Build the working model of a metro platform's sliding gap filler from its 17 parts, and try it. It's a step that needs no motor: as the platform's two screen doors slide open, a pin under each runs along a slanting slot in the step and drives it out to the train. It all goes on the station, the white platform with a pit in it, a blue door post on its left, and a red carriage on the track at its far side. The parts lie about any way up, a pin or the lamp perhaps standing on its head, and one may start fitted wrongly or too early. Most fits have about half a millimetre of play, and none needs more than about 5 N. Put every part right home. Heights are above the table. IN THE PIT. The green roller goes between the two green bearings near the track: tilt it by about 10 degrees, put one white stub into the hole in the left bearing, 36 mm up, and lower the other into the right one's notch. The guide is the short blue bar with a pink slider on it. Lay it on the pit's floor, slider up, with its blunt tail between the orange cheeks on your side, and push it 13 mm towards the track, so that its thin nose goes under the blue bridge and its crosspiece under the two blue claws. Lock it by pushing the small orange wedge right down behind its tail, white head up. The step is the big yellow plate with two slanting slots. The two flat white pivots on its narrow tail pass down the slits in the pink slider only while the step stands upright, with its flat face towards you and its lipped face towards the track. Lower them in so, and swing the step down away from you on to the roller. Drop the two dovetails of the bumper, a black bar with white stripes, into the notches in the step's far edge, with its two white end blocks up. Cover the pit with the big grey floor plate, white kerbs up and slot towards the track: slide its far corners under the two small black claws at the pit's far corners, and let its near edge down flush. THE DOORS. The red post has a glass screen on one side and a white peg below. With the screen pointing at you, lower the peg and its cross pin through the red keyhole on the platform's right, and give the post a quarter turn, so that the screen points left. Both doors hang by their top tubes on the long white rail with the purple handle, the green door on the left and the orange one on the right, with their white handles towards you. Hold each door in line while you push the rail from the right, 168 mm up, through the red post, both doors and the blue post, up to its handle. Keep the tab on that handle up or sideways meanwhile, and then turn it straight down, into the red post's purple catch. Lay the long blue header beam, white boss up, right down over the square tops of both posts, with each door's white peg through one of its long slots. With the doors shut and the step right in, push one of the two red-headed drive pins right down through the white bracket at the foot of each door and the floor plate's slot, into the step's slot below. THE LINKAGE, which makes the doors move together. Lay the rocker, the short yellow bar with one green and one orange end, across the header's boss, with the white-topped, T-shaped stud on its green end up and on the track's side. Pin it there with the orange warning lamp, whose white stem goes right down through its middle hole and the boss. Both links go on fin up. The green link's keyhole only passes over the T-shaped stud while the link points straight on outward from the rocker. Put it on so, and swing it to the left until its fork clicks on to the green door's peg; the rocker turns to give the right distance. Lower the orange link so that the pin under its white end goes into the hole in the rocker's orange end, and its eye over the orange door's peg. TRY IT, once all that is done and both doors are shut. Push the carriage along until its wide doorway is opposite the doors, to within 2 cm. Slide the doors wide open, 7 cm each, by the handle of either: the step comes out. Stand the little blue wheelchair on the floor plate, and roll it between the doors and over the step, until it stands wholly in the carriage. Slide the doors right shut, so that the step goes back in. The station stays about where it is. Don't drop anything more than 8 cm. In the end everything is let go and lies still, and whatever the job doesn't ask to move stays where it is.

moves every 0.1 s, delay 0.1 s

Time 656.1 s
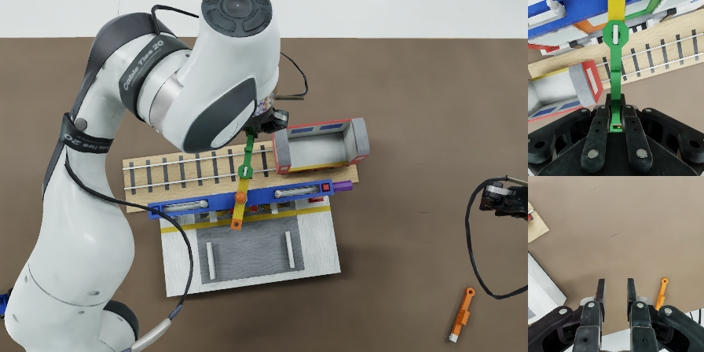C581 R602657264500600500594500465023e651593155 L499670301502600492401503514012e443634206

hold
hold
hold
hold
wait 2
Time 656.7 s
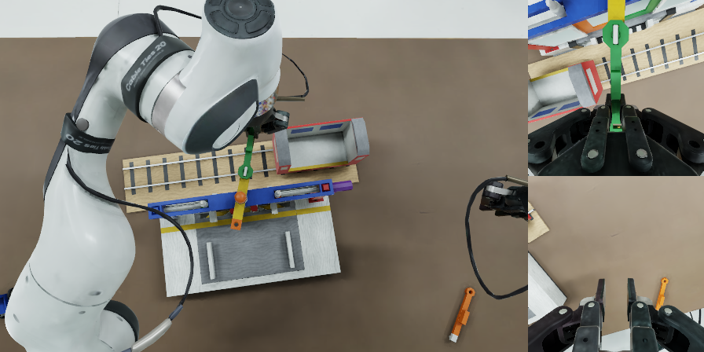C581 R602657264500600500594500465023e651593155 L499670301501600493401502515012e443634207

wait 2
L500499501501501500490
L500499500502501500490
L501499500503501499490e454493518
L501499500504501499490e449492519
L501500498503500499490e447492519
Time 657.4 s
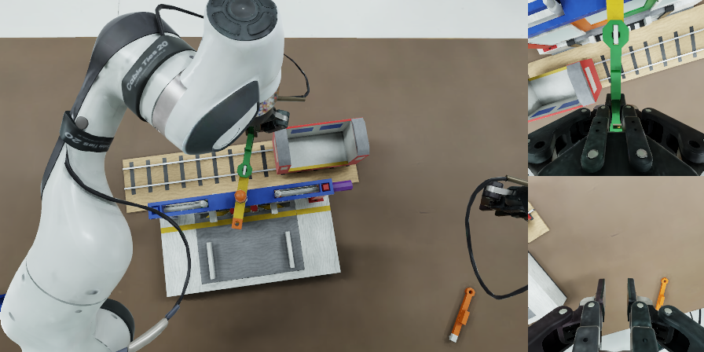C581 R602657264500600500594500465023e651593155 L499670302500600495401501516012e440633208

L500500496503500498490
L501500496502500498490
L502500496502500498490
L502500496
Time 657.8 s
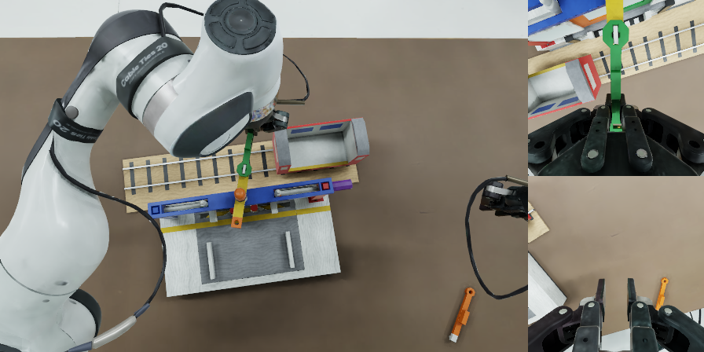C581 R602657264500600500594500465023e651593155 L499669302501600500401501517012e428631212

L502501496
L502502496
L502502496
L501502496
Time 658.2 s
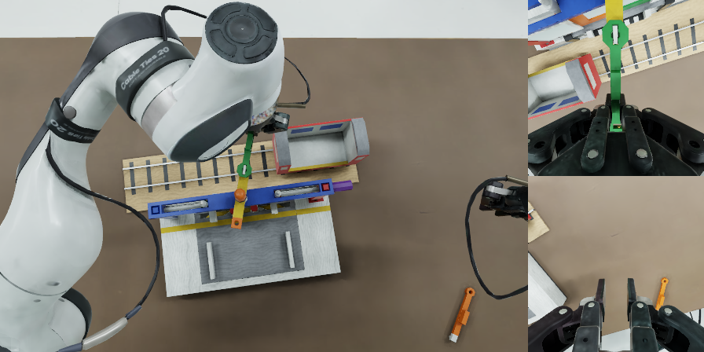C581 R602657264500600500594500465023e651593155 L499669302500600501402500517012e426631212

L502501496
L502501497
L502501497
L502500498
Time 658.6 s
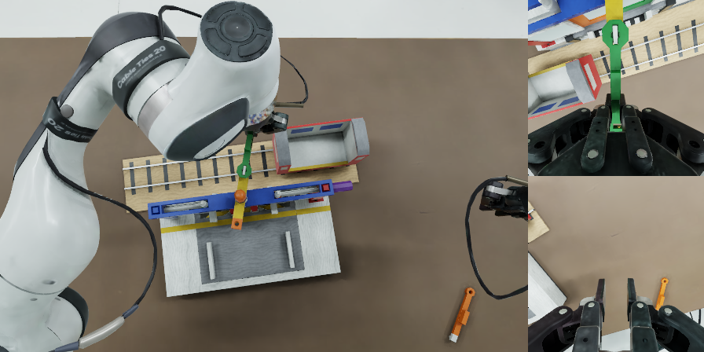C581 R602657264500600500594500465023e651593155 L499670301502600500401502517012e425631212

L502500498
L502500498
L502500499
hold
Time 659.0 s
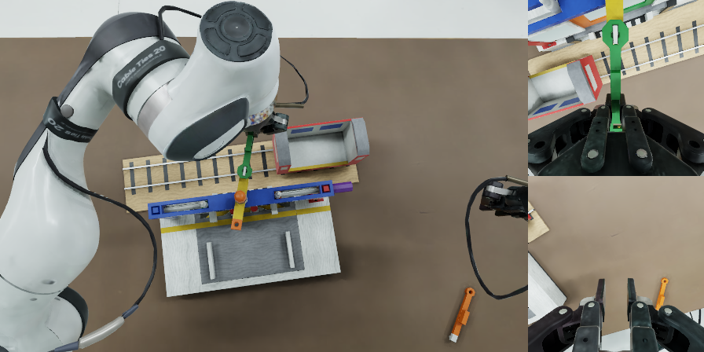C581 R602657264500600500594500465023e651593155 L499670301502600499401502517012e425631212

hold
hold
hold
L498500501501497500490
L495500501501494500490
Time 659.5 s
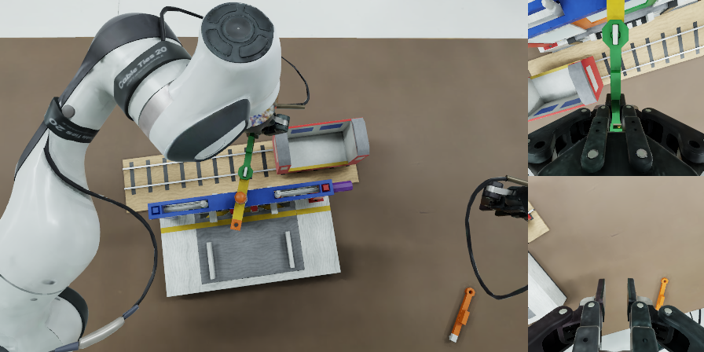C581 R602657264500600500594500465023e651593155 L500670301502600499401502516012e424631213

L493499502502491500490
L491499502502490500490
L491498502503490499490
L492497501503490499490
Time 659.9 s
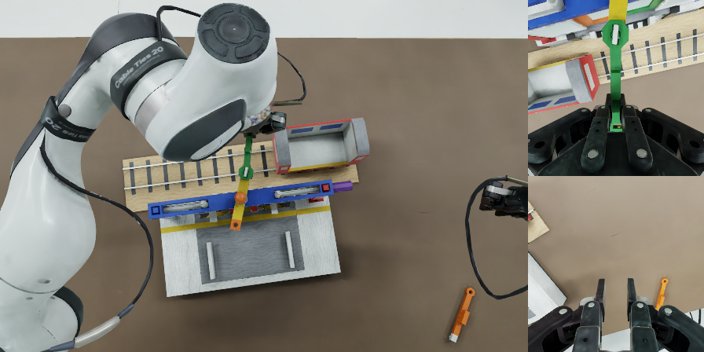C581 R602657264500600500594500465023e651593155 L498670301501600499400501507012e422631213

L490497501503486499490
L487497500503482500490
L484497498502477500490
L482497497503474500490
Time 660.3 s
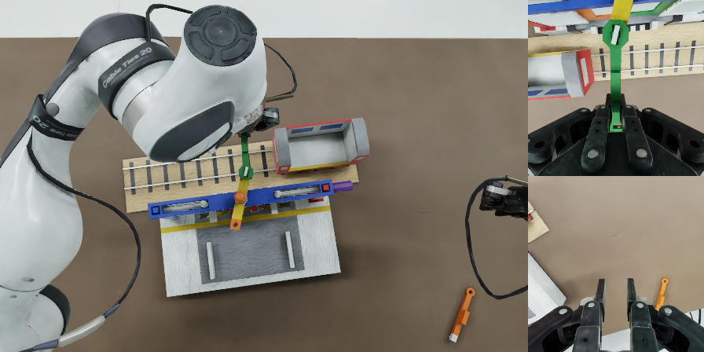C581 R602657264500600500594500465023e651593155 L495670301502600500400502491012e417630214

L482497495503472500490
L482497493503471500490
L483497491503471500490
L484497489503470501490
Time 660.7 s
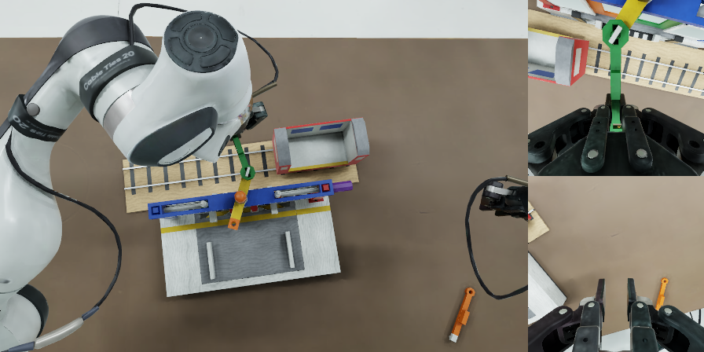C581 R602657264500600500594500465023e651593155 L490670299501600500408501462012e410628214

L485497487503470501490e471480490
L486496486503470501490e472479488
L485497486504471502490
L484497486504471503490
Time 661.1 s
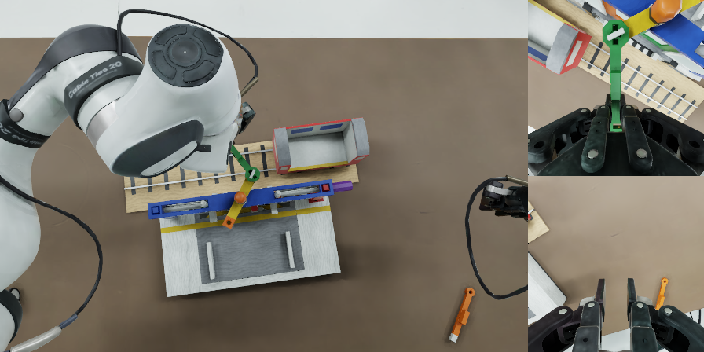C581 R602657264500600500594500465023e651593155 L487670295502600500424501435012e402626212

L485497485504470502490
L487497484504470502490
L489497482504470502490
L490497481504471502490
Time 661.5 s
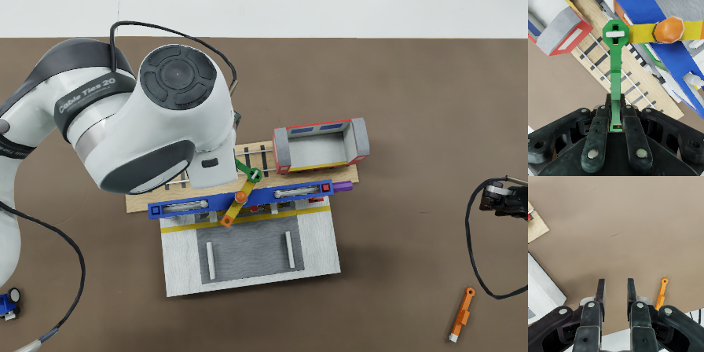C581 R602657264500600500594500465023e651593155 L483670289499600500452500412012e396621209

L493497480504471501490
L494497479504471501490
L495497479504471501490e487475480
L496497479504471501490e489474479
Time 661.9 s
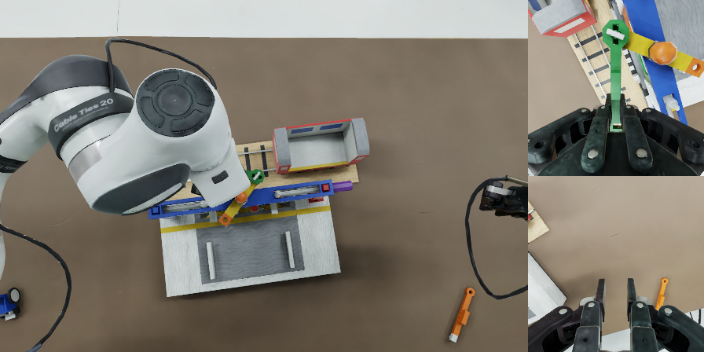C581 R602657264500600500594500465023e651593155 L482670283499600500478500402012e392618207

L497497480504471502490
L496497481504470503490
L496497485504474503490
L497497488504479502490
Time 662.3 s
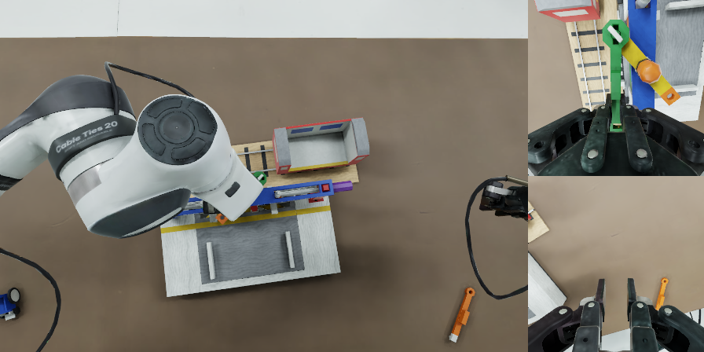C581 R602657264500600500594500465023e651593155 L483670275498600499512499401012e390613203

L496498494504487502490
L496498498504493501490
L496498501503497501490
L496498502
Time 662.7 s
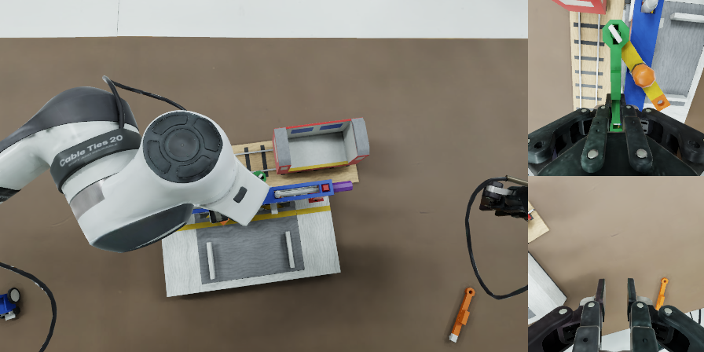C581 R602657264500600500594500465023e651593155 L483670273497600500523501403012e389611201

L496498502
L496498502
L496498502
L496498502
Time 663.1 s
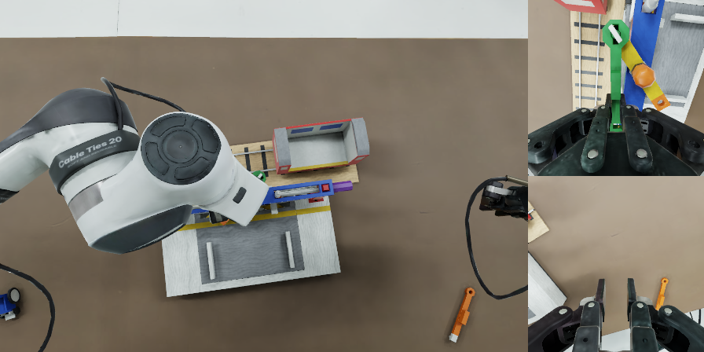C581 R602657264500600500594500465023e651593155 L482670273497600501524501403012e389611201

L497498502
L499498501
hold
hold
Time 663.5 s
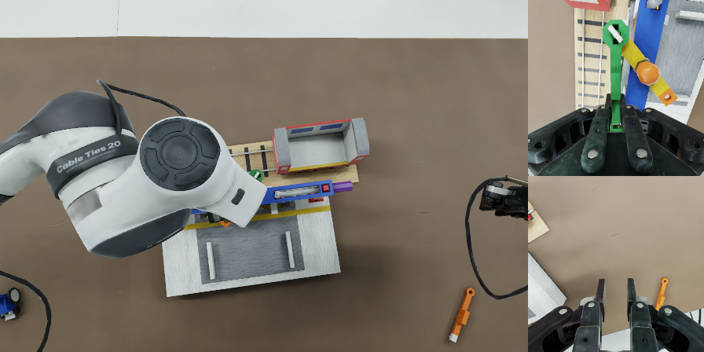C581 R602657264500600500594500465023e651593155 L481669274496600503525504403012e389609199

hold
hold
hold
hold
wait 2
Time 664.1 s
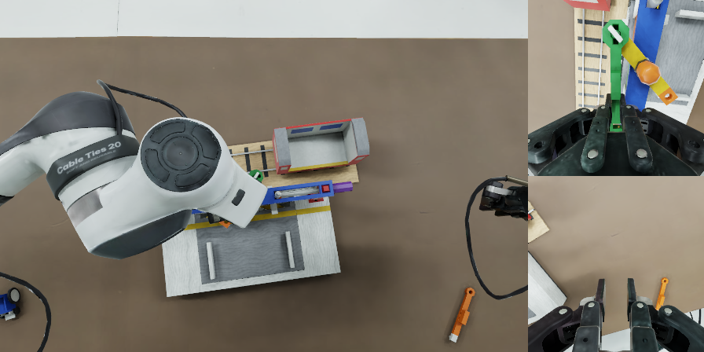C581 R602657264500600500594500465023e651593155 L481669274496600503524504403012e389609199

L502500499
L503500498499498500490
L503500498499497500490
L503500497498495501490
L503500498499495501490
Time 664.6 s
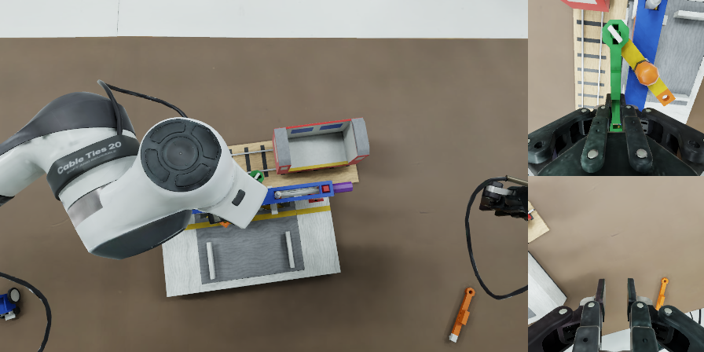C581 R602657264500600500594500465023e651593155 L482669273496600502524503403012e389609199

L502499499499496501490
L501499499499497501490
L500499500499497501490
L500499500499497501490
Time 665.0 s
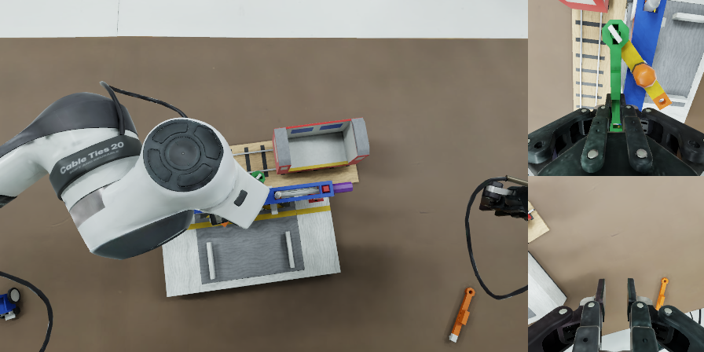C581 R602657264500600500594500465023e651593155 L482670273496600502525502403012e390609199

L500498500499497501490
hold
hold
hold
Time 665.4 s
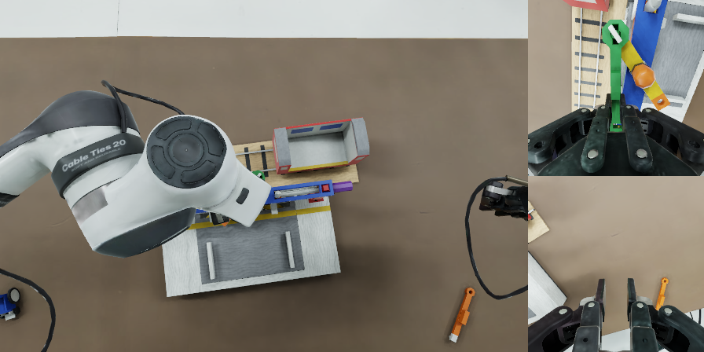C581 R602657264500600500594500465023e651593155 L482669273495600501528502404012e390609199

hold
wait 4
L501500499500499499490
L501500498500497499490
L502501497499495499490
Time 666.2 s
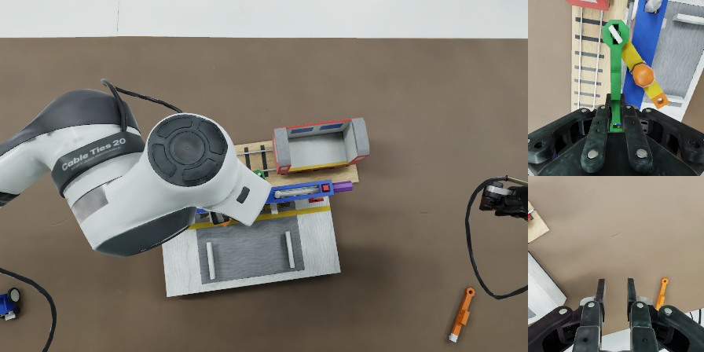C581 R602657264500600500594500465023e651593155 L482669273495600500529501404012e391609200

L502501496499495499490
L502501496499495499490
L501501496500495500490
L501501497500495500490
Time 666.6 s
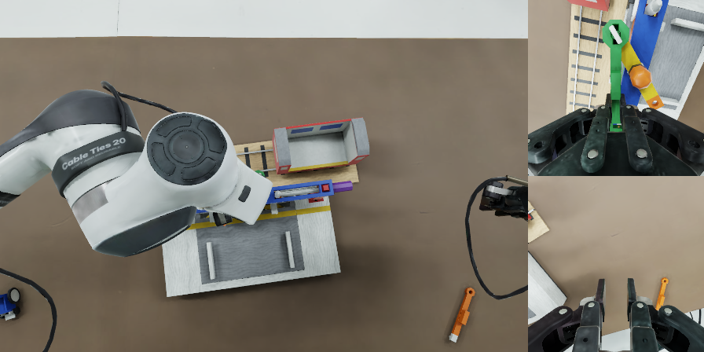C581 R602657264500600500594500465023e651593155 L483669271496600498534500406012e391609200

L501501497500495500490
L501501496501495500490
L501501496501495500490
L501501496501495500490
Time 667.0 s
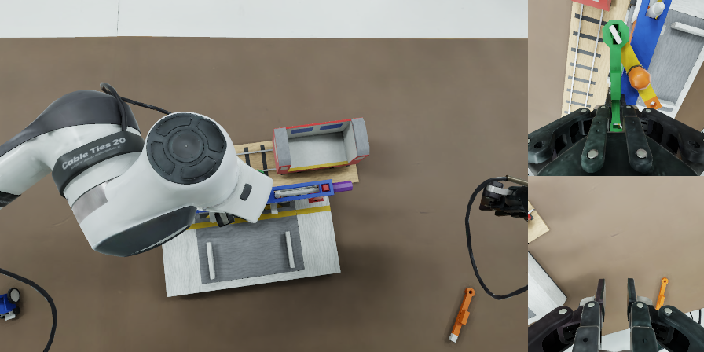C581 R602657264500600500594500465023e651593155 L483669271497600498538499408012e391609200

L502501495501495500490
L502501495501495500490
L502501494501495500490
L502501495502495501490
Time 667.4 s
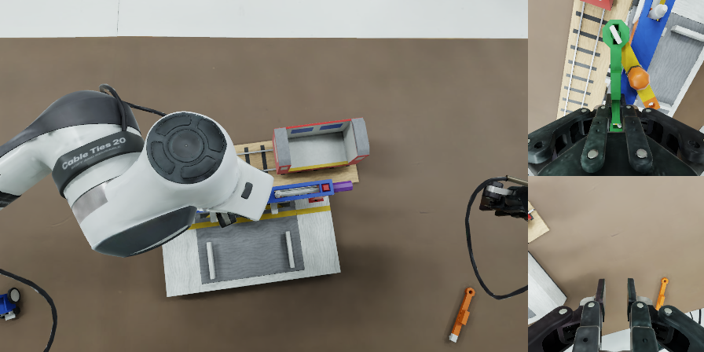C581 R602657264500600500594500465023e651593155 L483669270497600497543499410012e391609199

L502501495502495501490
L502501496502497501490
L501501497
L501502497
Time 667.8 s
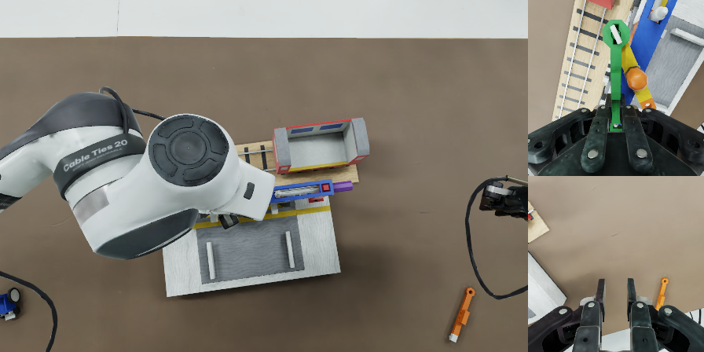C581 R602657264500600500594500465023e651593155 L484669269497600497546499411012e391608199

L501502497
L501502497
L501502498
L501502498
L501502498
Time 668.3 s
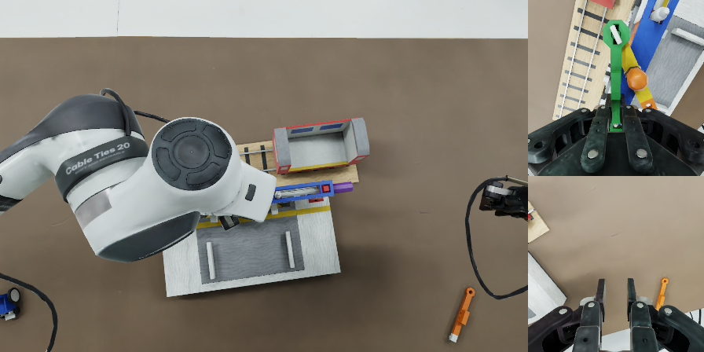C581 R602657264500600500594500465023e651593155 L484669269496600498547500412012e391608198

L501502498
L501502498
L501501498
L501501498
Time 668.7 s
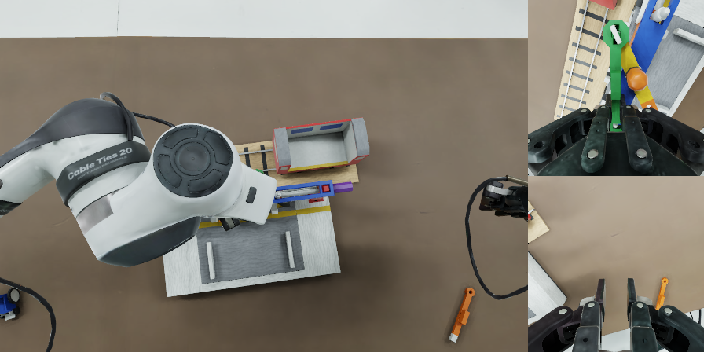C581 R602657264500600500594500465023e651593155 L484669269496600499547501412012e391607198

L501501498
L501500498
L501501498
L501501498
L501501498
L501501499499502499490
L501501500500504498490
L501502500500506498490
L501502501500508497490
L501502501500507497490
L501502502500505498490
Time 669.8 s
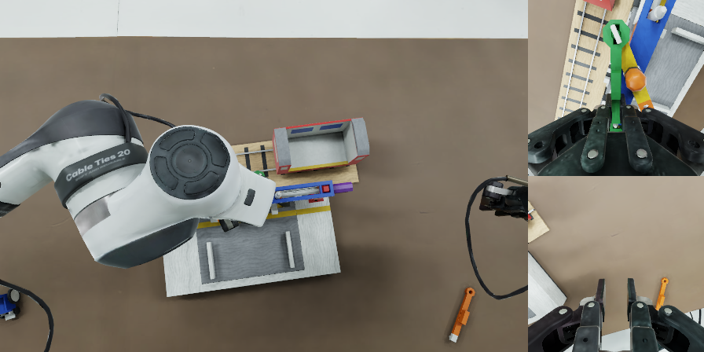C581 R602657264500600500594500465023e651593155 L484669269497600500544501410012e391607197

L500502502500504498490
L500502502500503499490
L500502502500503499490
L500502502
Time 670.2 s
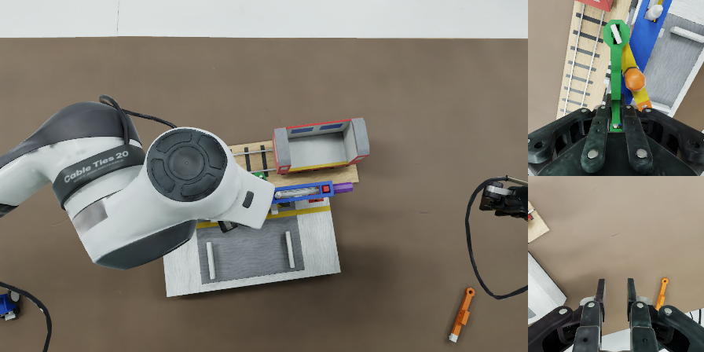C581 R602657264500600500594500465023e651593155 L484669269497600500542501409012e390607197

L500502503
L500501503
L499501503
L499500503
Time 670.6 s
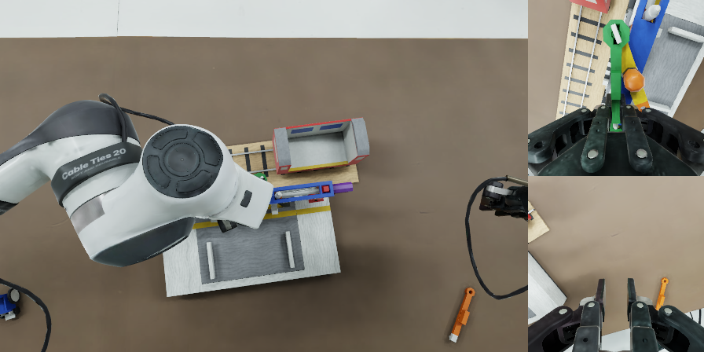C581 R602657264500600500594500465023e651593155 L484670269499600499541499409012e389608198

L499500502
L499500502
L499500502
L499500502
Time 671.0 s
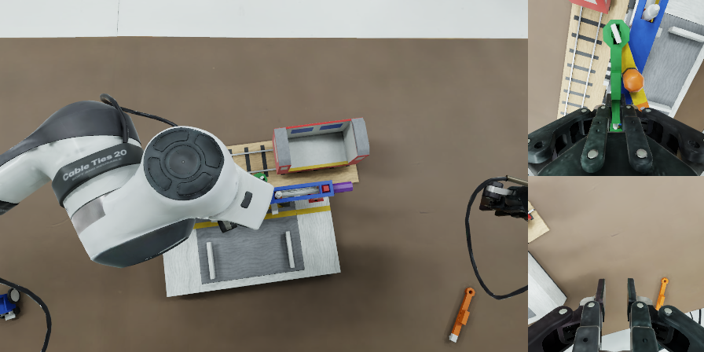C581 R602657264500600500594500465023e651593155 L484670269499600500540500408012e389608198

L499500502
hold
L499499501500500501490
L499499501500500501514
L499499501500500501508
L499499500500500501508
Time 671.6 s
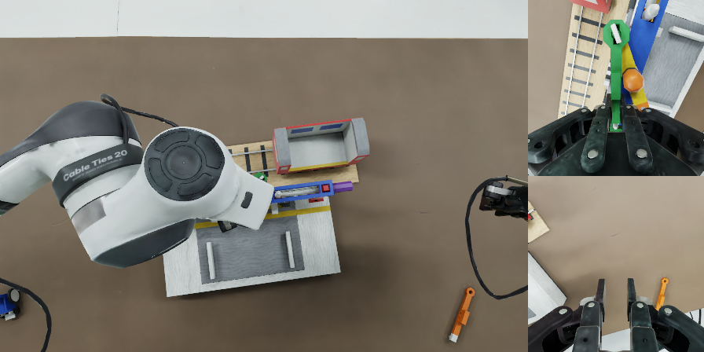C581 R602657264500600500594500465023e651593155 L484670269498600500540501408020e389608198

hold
L501499501
L501498502
L500498502
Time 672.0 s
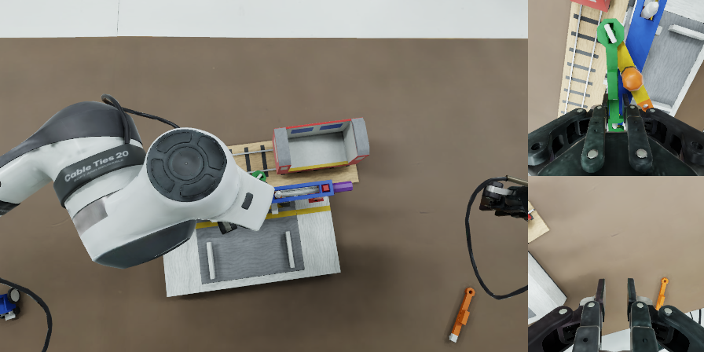C581 R602657264500600500594500465023e651593155 L484670269498600500540501408020e389608198

L500498502
L500498502
L500498502
L500498502
L500498502
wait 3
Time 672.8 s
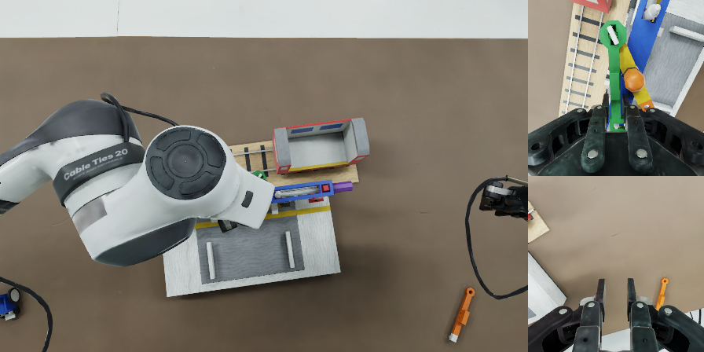C581 R602657264500600500594500465023e651593155 L484669269498600500540501408020e389608198

hold
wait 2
R505509490496501502520 L499489499
R509518481493501503520 L500479499
R518535464487503506519 L497464498
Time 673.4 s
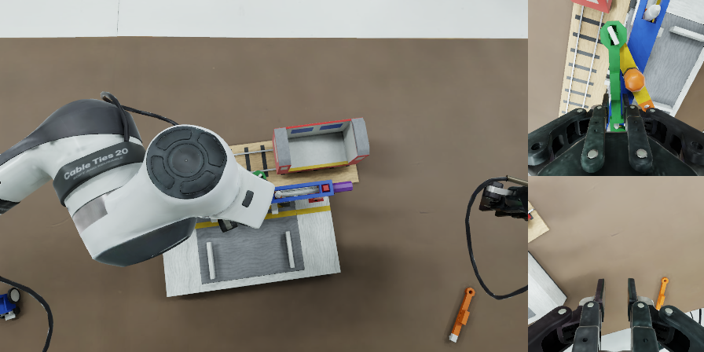C581 R603658263499600498594500465037e652593154 L484668270498600500541501409020e390608198

R524548450483503509506 L494453496
R527556441480504511500 L473460489
R526559435479503514500 L454471482
R523559433478503515500 L431485474
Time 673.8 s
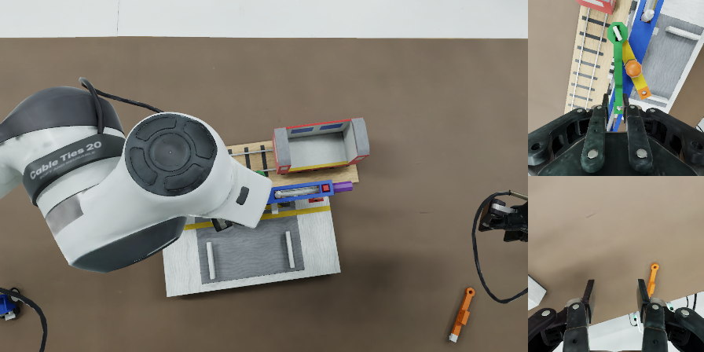C581 R612671252496598483592497460043e654594151 L481658270497600501541502409020e389606196

R520558432478503516500 L414496468
R517556433478503516500 L407504462
R515555434478503516500 L407508458498502498500e419504441
R508551442482502514500 L412509456498502496500e421515442
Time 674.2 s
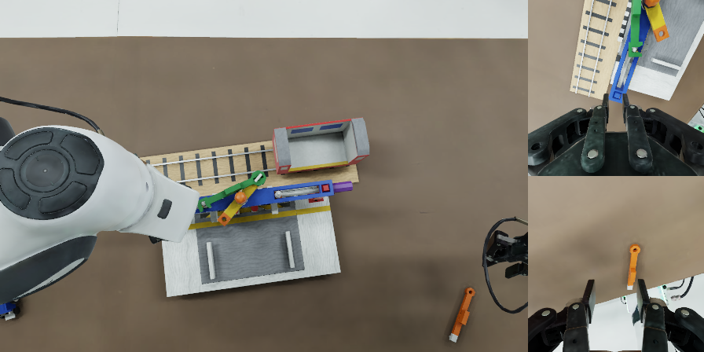C581 R622689233485591461590496456043e661599147 L457653265494600501541504409020e373604185

R501547449486502512500 L416509456498502495500
R491536462491500509500 L419508456498502494500
R485529472496499507500 L420507457499502494500
R485518485499498505500 L429507462500502494500
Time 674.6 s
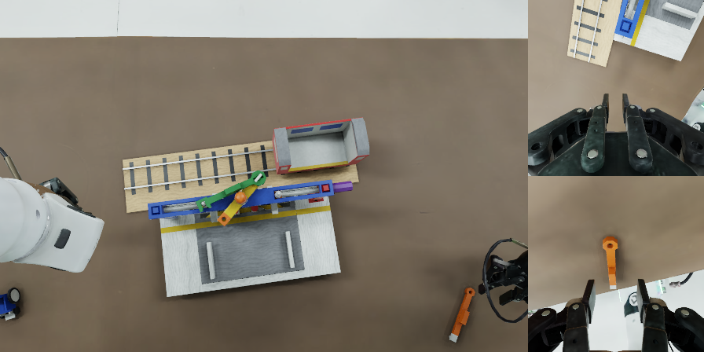C581 R626703219476582449588497453043e666603145 L429654255494600499542502409020e354606169

R487511493501498503500 L436506467501502494500
R491506498502498502500 L454506474502503495500
R492504500502498502500 L468505479503503497500
R493503500502498502500 L485505485503503498500
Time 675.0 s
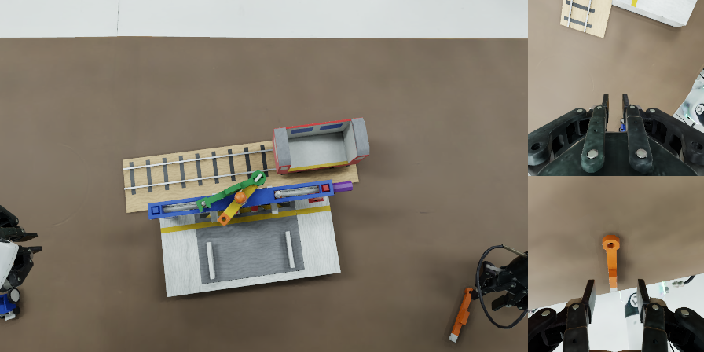C581 R625705216475581448588498453043e667604144 L407655247498600497542498409020e342615156

R493503500502498502500 L496504489503502499500
R494503500502498502500 L501503492503502500500
R493502501 L501503493503502500500
R493501501 L501502494
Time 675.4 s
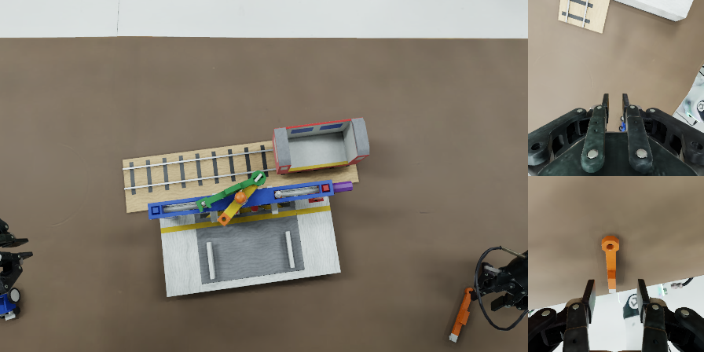C581 R624706216476582448590498455043e668605144 L406655245499600498541498409020e339617154

R494499502 L500502495
R496499501 L500502495
R498499501 L499502496
L500502498
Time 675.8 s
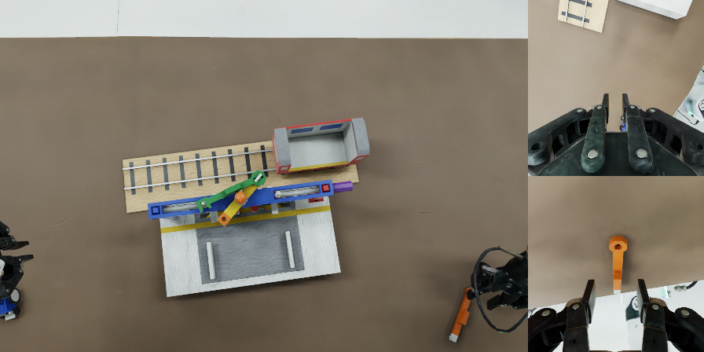C581 R623706216473582449589501455043e671608143 L406655244498600499540500408020e339618153

R502499499
R503499499 L502501502
R503499499 L502500502
R502499500 L501499502
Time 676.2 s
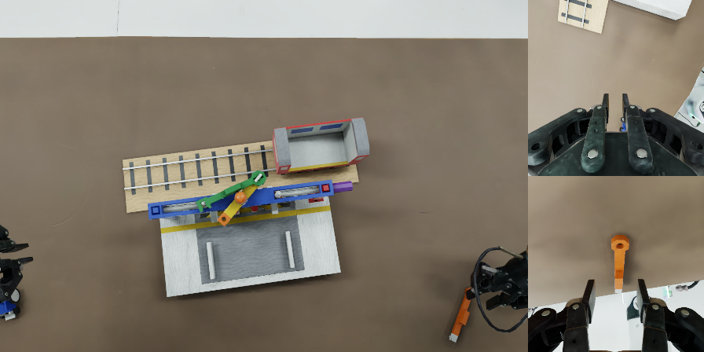C581 R622706216473582449589501455043e672609143 L406656244500600500540501408020e337619152

R502500500 L501499502
R503500501
R503500501
R503500501
R503500501
R500510494
R497520487
R494527483
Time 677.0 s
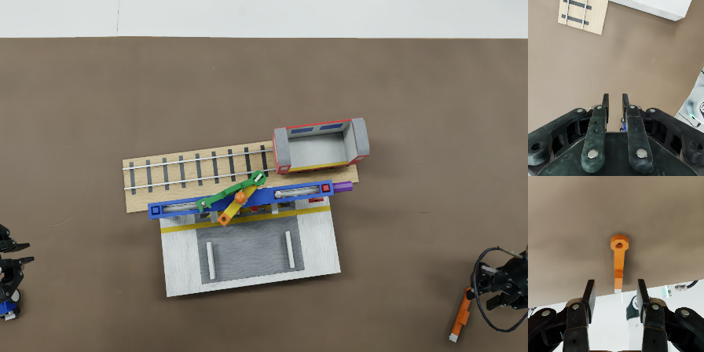C581 R622707215474582449589500455043e672609143 L406656244500600501539501408020e337619152

R491531481 L499499501
R491528484 L498499501
R492523486 L498499501
R495516491 L498499501
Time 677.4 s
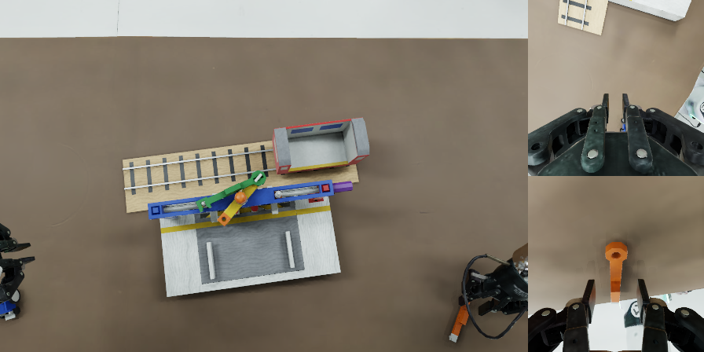C581 R621713211475581447590499456043e672610143 L406656244500600501539501408020e337619152

R496510494 L499499501
R498507497
R498506498
R498506498
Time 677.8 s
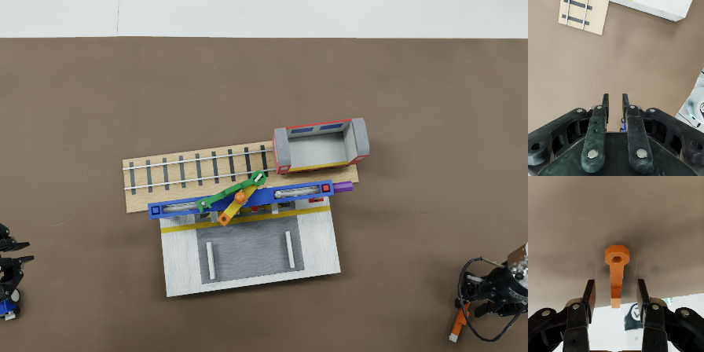C581 R620715210475581447590499456043e672610143 L406656244500600501540501408020e338619152

R498506498
R499506497
R500505496
R501503497
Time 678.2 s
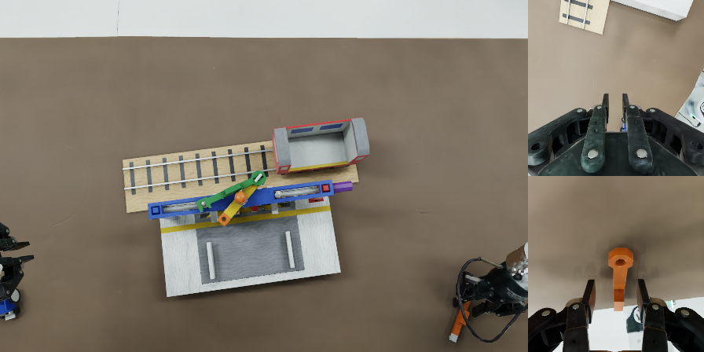C581 R619716210474582448589500455043e673610143 L406656244499600501540501408020e338619152

R502501498
hold
hold
hold
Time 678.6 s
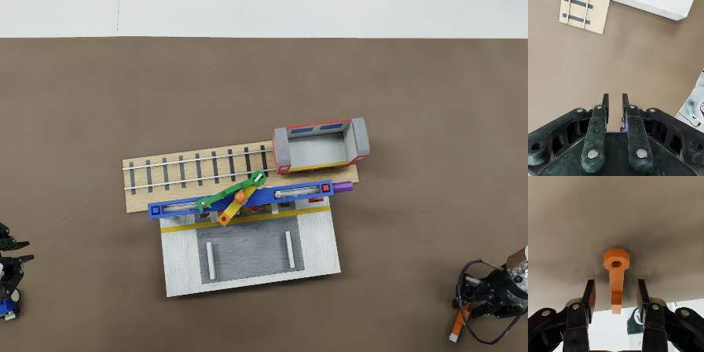C581 R620717209474582449589500454043e672610142 L406656244499600500540501408020e338618152

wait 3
R499499501
R499499501
R499499501
R499499501500500500460
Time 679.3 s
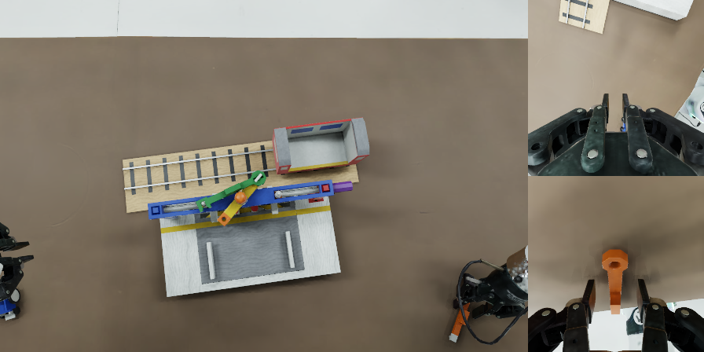C581 R620717209474582449589500455043e672609142 L406656244499600500540501408020e338618152

R499499501500500500460
R500499501500500500460
R500499501499500500476
R500499501499500500490
